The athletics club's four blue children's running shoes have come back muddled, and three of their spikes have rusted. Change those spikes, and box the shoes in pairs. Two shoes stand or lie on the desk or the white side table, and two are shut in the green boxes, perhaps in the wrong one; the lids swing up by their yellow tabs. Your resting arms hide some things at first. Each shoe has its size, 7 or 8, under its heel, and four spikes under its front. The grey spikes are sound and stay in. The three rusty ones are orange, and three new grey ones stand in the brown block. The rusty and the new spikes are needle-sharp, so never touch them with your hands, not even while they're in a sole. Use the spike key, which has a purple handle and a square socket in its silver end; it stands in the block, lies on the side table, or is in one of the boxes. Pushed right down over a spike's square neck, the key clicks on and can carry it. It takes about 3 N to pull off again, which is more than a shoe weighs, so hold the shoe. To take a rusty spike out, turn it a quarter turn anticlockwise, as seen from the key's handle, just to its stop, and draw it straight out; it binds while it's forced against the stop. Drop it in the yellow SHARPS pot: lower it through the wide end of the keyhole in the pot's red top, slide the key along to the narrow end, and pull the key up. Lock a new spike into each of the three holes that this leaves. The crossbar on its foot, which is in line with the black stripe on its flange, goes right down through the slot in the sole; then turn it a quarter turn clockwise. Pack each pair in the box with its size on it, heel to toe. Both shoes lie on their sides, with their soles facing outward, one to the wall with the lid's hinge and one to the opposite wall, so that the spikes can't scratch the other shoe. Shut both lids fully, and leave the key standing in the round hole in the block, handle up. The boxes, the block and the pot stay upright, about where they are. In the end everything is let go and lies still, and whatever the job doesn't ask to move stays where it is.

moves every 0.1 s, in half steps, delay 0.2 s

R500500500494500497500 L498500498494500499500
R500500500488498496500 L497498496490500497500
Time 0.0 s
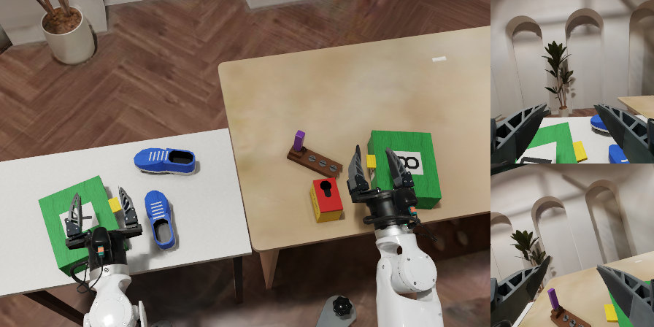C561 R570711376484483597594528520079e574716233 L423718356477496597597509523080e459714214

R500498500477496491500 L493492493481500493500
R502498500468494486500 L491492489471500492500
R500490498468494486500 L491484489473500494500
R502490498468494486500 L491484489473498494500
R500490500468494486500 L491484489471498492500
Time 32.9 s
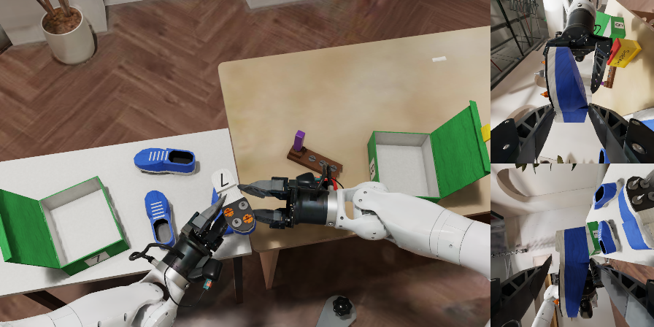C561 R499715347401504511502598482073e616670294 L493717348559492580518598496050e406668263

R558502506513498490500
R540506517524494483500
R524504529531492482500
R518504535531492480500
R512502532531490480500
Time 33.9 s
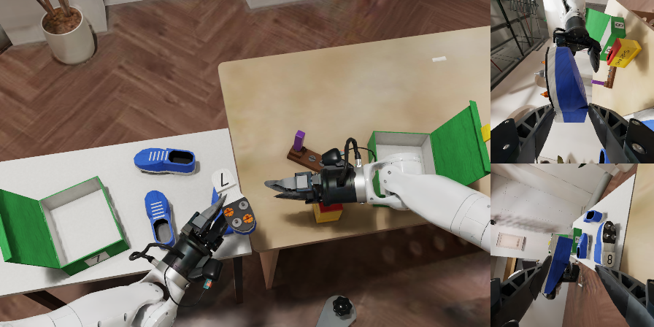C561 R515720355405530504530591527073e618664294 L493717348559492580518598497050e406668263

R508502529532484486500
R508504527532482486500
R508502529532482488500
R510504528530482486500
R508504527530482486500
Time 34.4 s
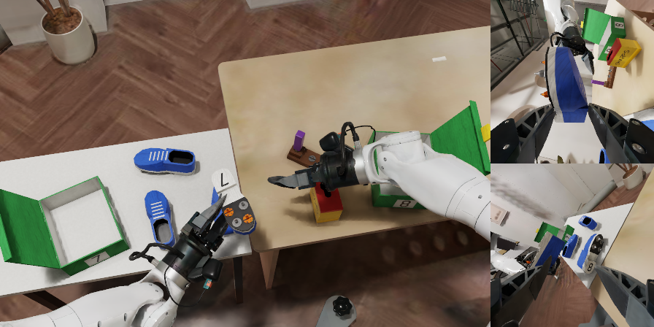C561 R518722362410543500535574558073e614663298 L493717348559492580518598497050e406668263

R508502527530480486500
R509504525530478486500
R508504527530478488500
R509504525528478488500
R509504525528478488500
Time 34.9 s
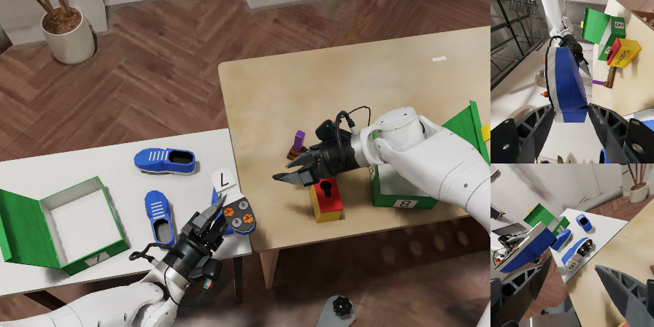C561 R521724368416555497530550581073e609660303 L493717348559492580518598497050e406668263

R509504525528476488500
R509506523528474486500
R507504523526474485500
R507502523526476487500
R509504525526476485500e472496516
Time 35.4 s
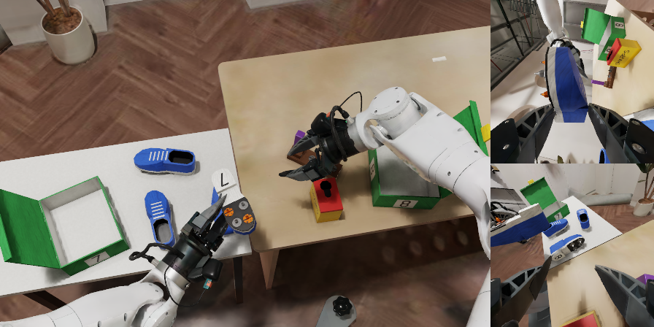C561 R524726374425566494514525596073e603657309 L493717348559492580518598497050e406668263

R511506524524474485500
R503502525524472487500
R507504523522472485500
R507504523522474483500
R509504523522474483500
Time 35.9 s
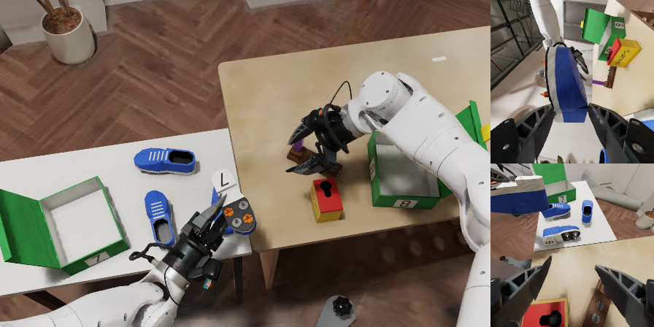C561 R526728379437577493491502600073e595655313 L493717348559492580518598497050e406668263

R507504521522472483500
R509504521520472483500
R507504521519472480500
R509504523521472481500
R507504523521472481500
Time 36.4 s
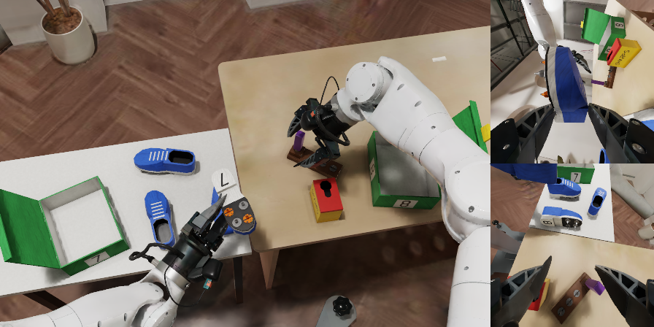C561 R529730385452588495466487593073e586652316 L493717348559492580518598497050e406668263

R509504523519474478500
R507504521517474478500
R507504521517474478500
R509504523517474476500
R507504521517474476500
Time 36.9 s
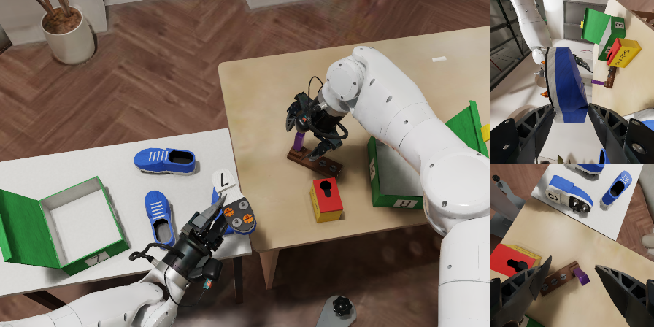C561 R532732390471596501441482578073e578649318 L493717348559492580518598497050e406668263

R505504521517474476500
R506504519515474476500
R501502510508484485500
R501500508508488489500
R508500513510486485500
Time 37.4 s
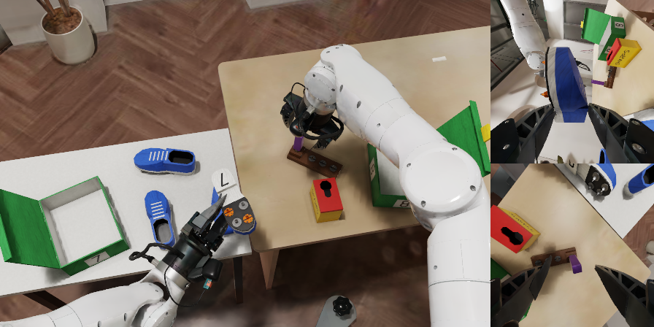C561 R534734395489599509423486562073e572647319 L493717348559492580518598497050e406668263

R504502513510482483500
R499502508505488491500
R499502506505488491500
R505502511510486485500
R499502506505490491500
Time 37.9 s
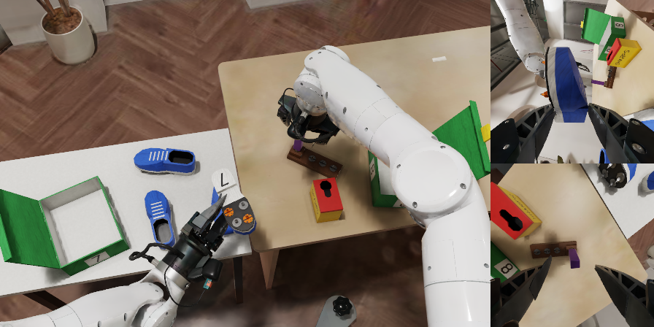C561 R536734398499599516415491552073e569646319 L493717348559492580518598497050e406668263

hold
hold
hold
hold
R502522502500500498476
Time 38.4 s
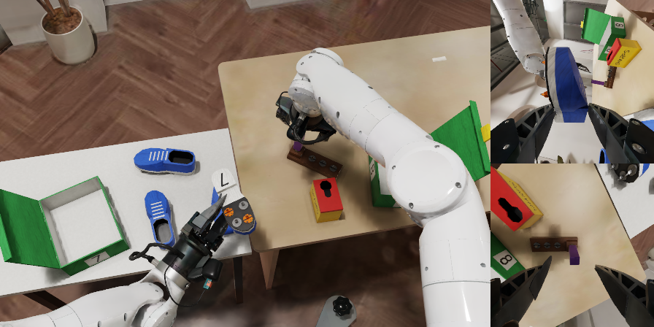C561 R536734399503598519412493548073e567647319 L493717348559492580518598497050e406668263

R503538506500498498476
R503542504500498498486
R503524504
R501520504
R501520506
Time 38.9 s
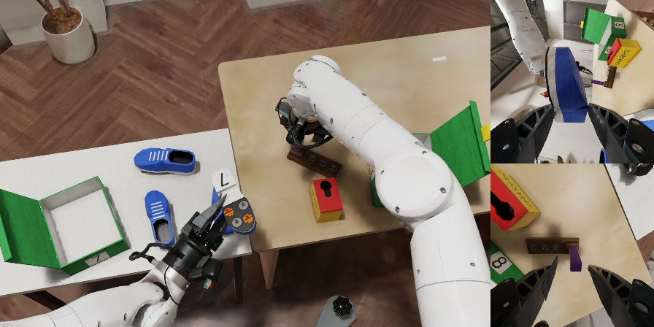C561 R537741400504598519412494547050e565651319 L493717348559492580518598497050e406668263

R501520504
R501516504
R501516504
R502516502
R502516502
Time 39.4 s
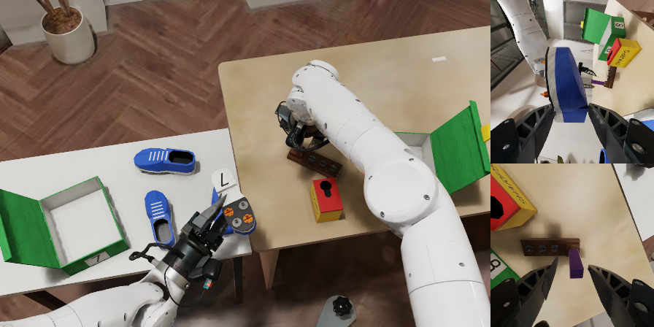C561 R537745401504598519412494547050e561655319 L493717348559492580518598497050e406668263

R501512504
R502506502
hold
Re492506499
R503498504e492506499
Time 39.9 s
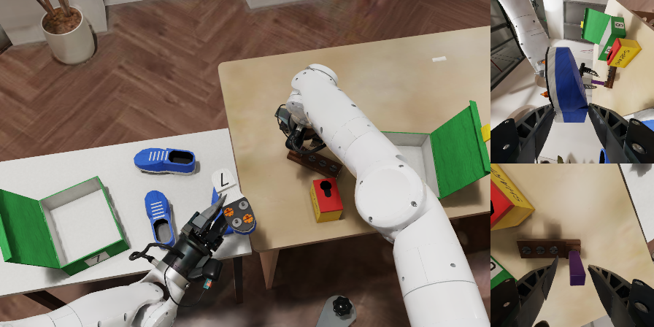C561 R537748401504598518412494547050e559658318 L493717348559492580518598497050e406668263

R503498504e492506499
hold
hold
hold
R498500498500500500460
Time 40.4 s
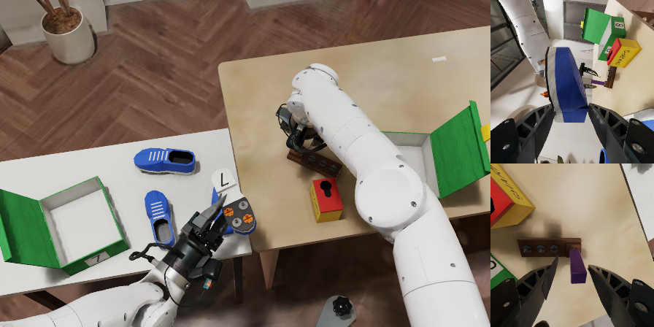C561 R538747402504598519412494547050e559658318 L493717348559492580518598497050e406668263

R498500500500500498460
R502498502500500498464e492504499
R500500500500500500481
R500502498500500500481
R502500500500500500481
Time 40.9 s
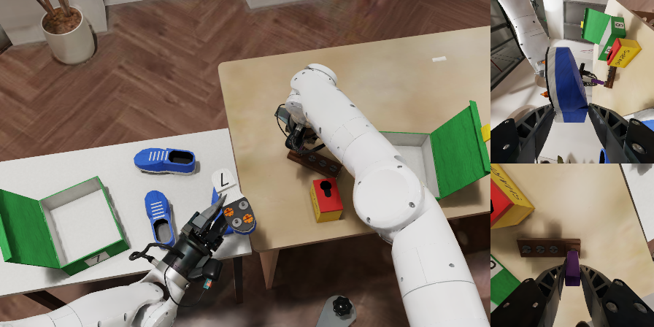C561 R537748401504598519412495547020e558658318 L493717348559492580518598497050e406668263

hold
hold
hold
hold
R500488500 L505504505500500502490
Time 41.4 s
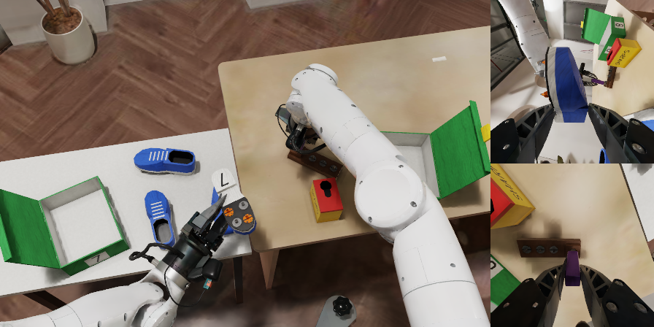C561 R537748401504598519412494547020e560657318 L493717348559492580518598497050e406668263

R500476500 L511506510499498506490
R504452503 L522512519501498510490
R506434503 L531514526500498512490
R503426492502492502490 L535516529500498514490
R497428479503484504490 L535514527500500514490
R500452484501488504490 L522508517499500508490
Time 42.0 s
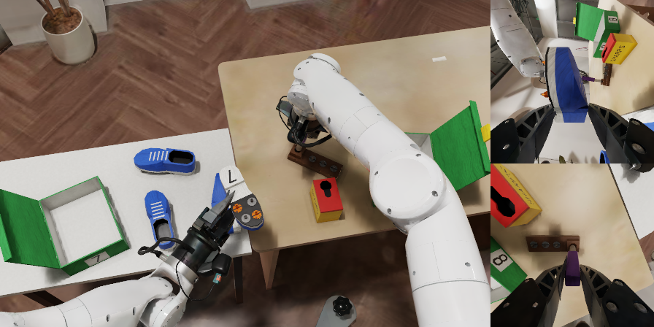C561 R537736400504598519411495545020e566649319 L498720353558498582508600496050e409670267

R495460473501480506490 L522508519501498508490
R490458454503468508490 L527514524500498514490
R496468467503478504490 L522508515499500508490
R496466467503478504490 L522506519501500508490
R490460454503468508490 L525516526500498512490
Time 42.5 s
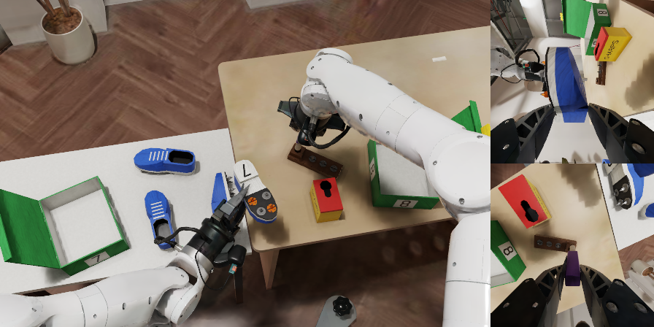C561 R536726393495598521404490527020e581636317 L504723358557504582499600496050e413671273

R496468469501478506490e547486484 L522506517501500508490
R496468469501478506490e545492482 L522508517499500508490
R488460452503468508490 L527516524500498512490e522512519
R492468467503478506490 L522508517501498508490e517512512
R492466469503478506490 L522510517499498508490
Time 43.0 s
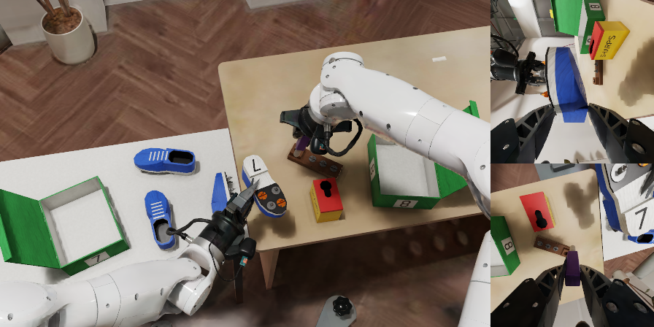C561 R534718382485597520401485501020e592631312 L509727363555510583489599495050e417672278

R490458454503468508490 L527518522498498514490
R494466469503480506490 L524508515501500508490
R492466469503480506490 L522508517501500508490
R489464458503470506490 L523516521500498512490
R492468469503478506490 L522508515501500508490
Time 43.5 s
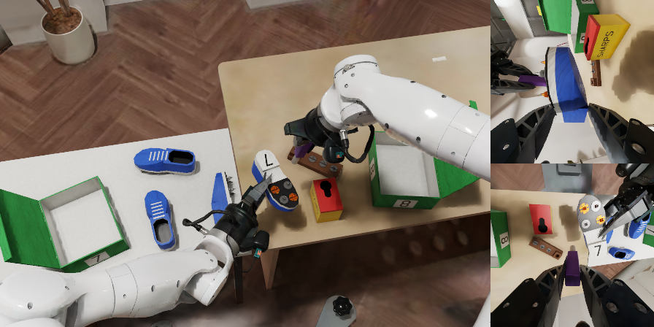C561 R532710373476595518404480480020e602628307 L514730368553515584481598494050e422674283

R493474475501484506490 L517506508499502506490
R494474473501482504490 L509508509
R495474477503482504490 L509504509501500504490
R495478479501486504490 L507506507
R496484483499490504490 L507504505499500504490
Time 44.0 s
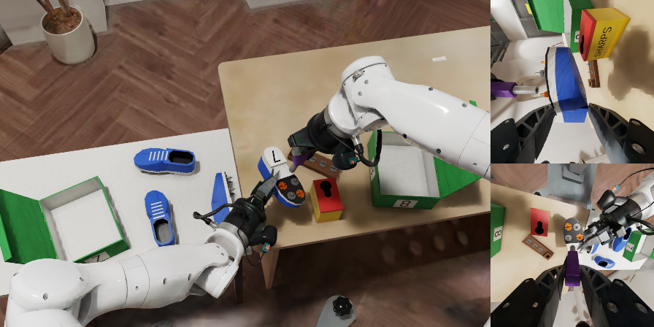C561 R530703366469594515411477461020e607627304 L518732371552518584476597494050e426674286

R495496491502494502490 L504504503
R497506496e501490496
R495512493500498502490e496488497
R497512496
R495512495500496500490
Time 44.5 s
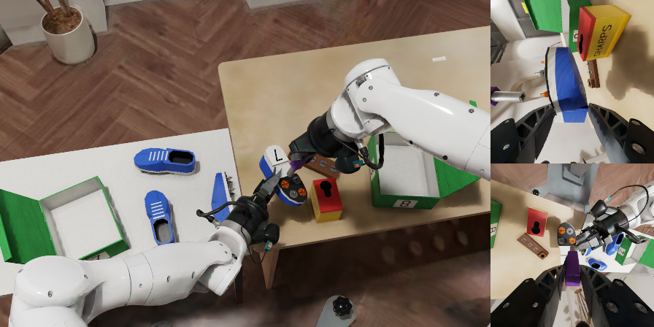C561 R529703363467593514413475456020e608627302 L519732371551519584474596494050e427674287

R497508496
R499502496
hold
hold
hold
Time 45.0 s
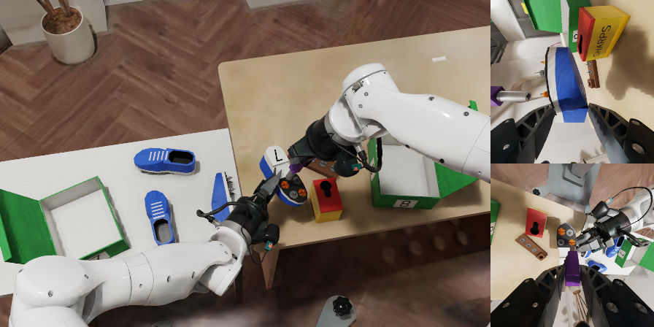C561 R529705363467593513414476455020e608627303 L519732371551519584474596494050e427674287

R498510500496502503490
R498520500494502503490
R502518500
R498514500
R498516502e490490503
R498512502e490484503
R502510502
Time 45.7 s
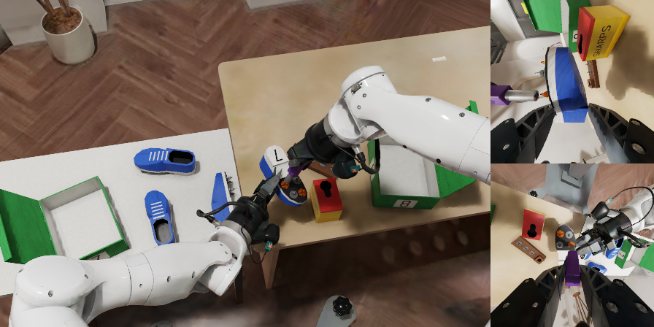C561 R527709362465593510414472456020e607628303 L519733371551519584474596494050e427674287

R500512500
R498508500
R498510500
R496512499
R496512499e490486503
